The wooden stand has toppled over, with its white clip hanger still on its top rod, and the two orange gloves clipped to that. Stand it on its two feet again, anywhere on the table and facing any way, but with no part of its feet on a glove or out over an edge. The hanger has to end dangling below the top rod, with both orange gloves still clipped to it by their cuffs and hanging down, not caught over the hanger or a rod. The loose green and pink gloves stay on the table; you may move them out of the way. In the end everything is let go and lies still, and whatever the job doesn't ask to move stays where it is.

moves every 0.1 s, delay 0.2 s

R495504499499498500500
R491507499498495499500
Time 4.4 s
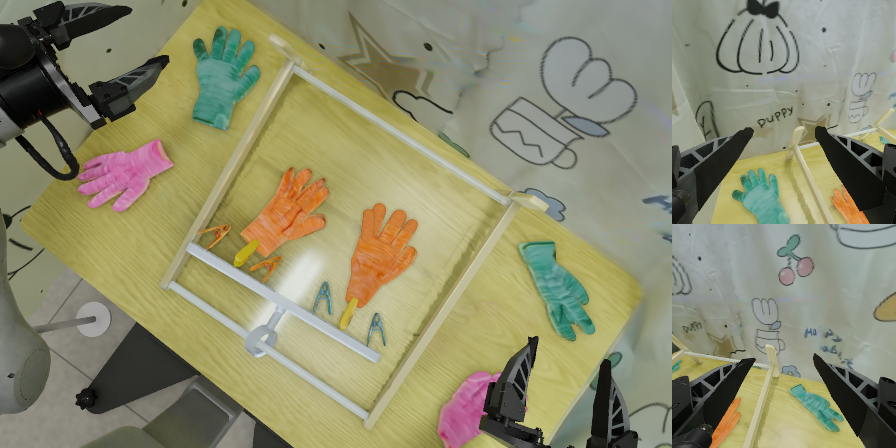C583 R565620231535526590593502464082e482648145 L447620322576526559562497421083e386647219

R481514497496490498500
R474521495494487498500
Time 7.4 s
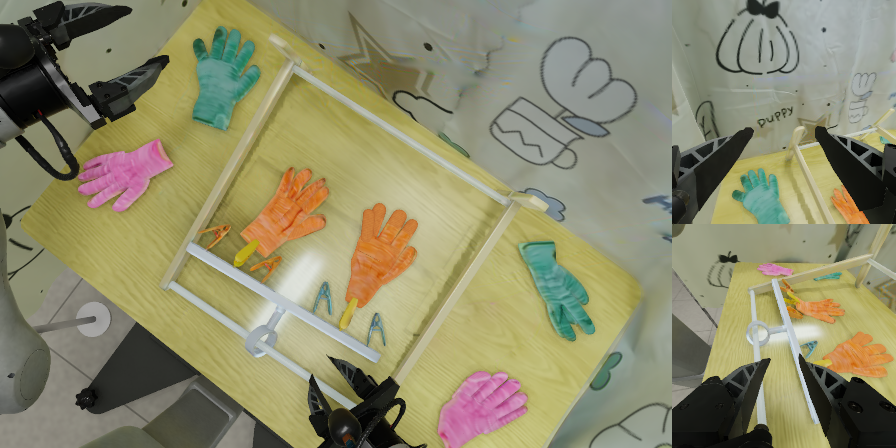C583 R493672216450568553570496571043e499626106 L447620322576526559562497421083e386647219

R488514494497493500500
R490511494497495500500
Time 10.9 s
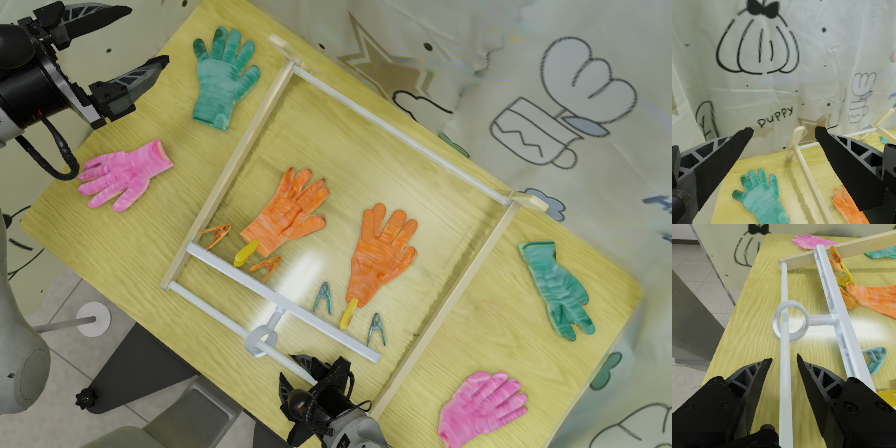C583 R479691213443573538556500583039e504627111 L447620322576526559562497421083e386647219

R496504503
R497504503
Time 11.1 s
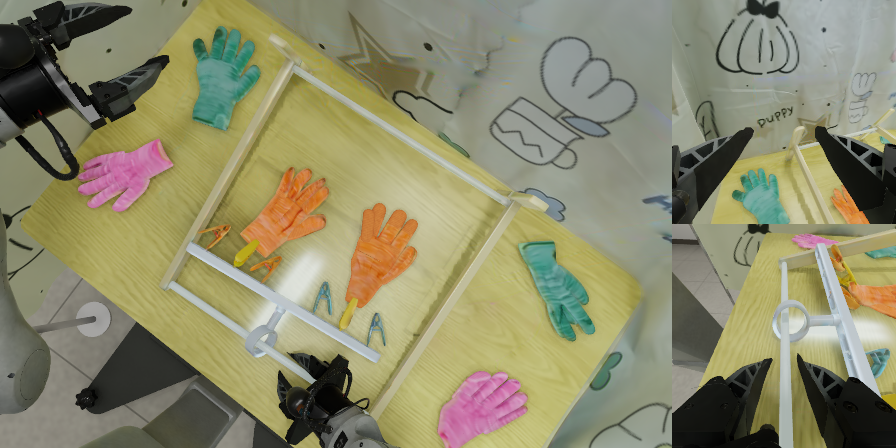C583 R478692213443573538556500583039e504628112 L447620322576526559562497421083e386647219

R497504503
R497504503
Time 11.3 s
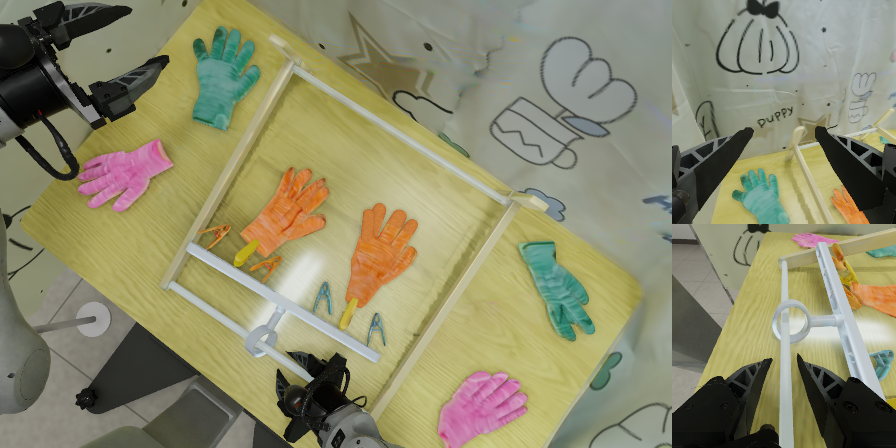C583 R477693214443573538556500583039e503628112 L447620322576526559562497421083e386647219

R496504503
R497503502
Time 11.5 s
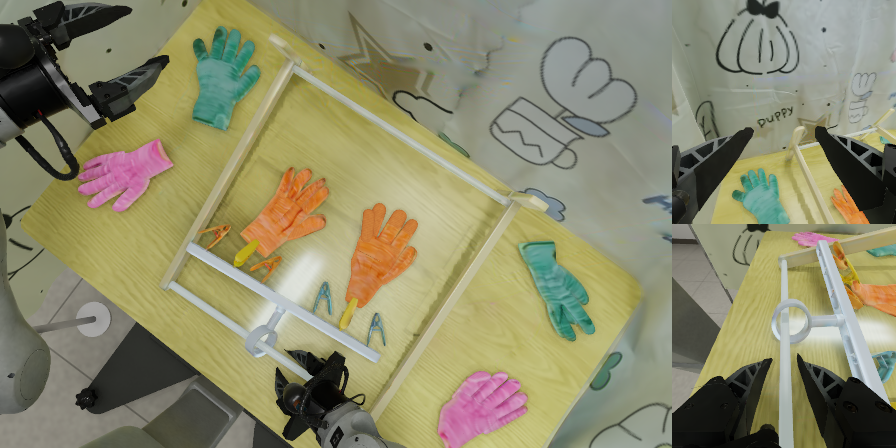C583 R477694214443573538556500583039e503629113 L447620322576526559562497421083e386647219

R499504501
R500505501
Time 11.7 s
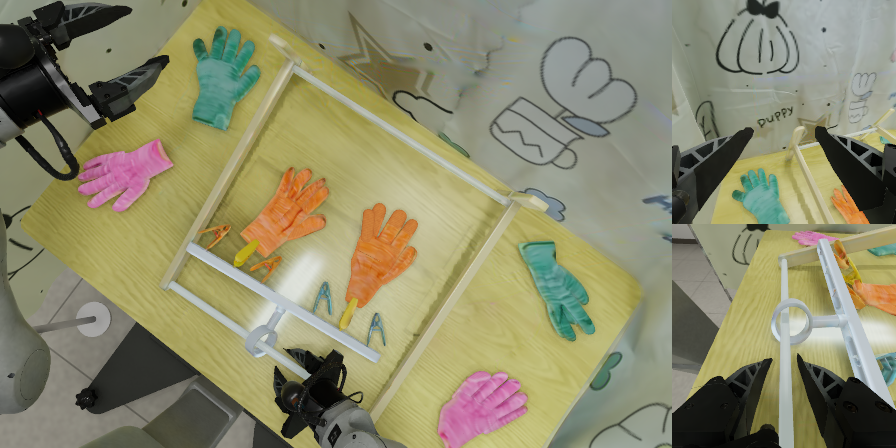C583 R476695215443573538556500583039e503629113 L447620322576526559562497421083e386647219

R500506501
R500504501
